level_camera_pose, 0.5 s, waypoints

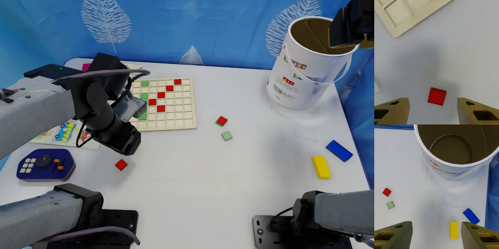R 289 253 344, 0 90 45, 100 1 -4, 44. L -166 480 270, 4 98 17, 89 4 -45, 41. Camera 554, -1 83 55, 100 1 0
R572563336500590545600501496044 L458620317504598517589504455041

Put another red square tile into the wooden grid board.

R572563336500590545600502496045 L454630310506599512576504435041
